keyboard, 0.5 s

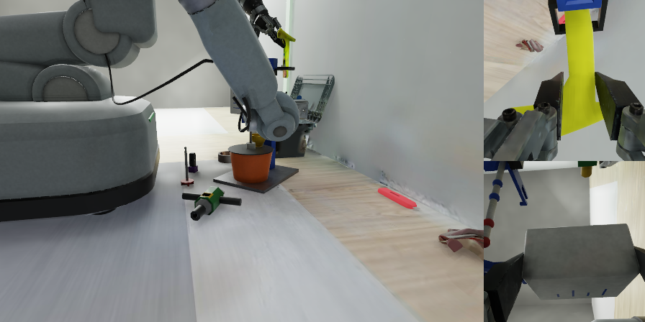R 26 65 879, -14 -3 99, 0 100 3, 83. L 134 -98 1000, 55 73 -40, 63 -4 78, 25. Camera 331, 0 27 96, 100 0 0

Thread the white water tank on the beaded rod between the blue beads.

R> x41 L> f13 w1 x24
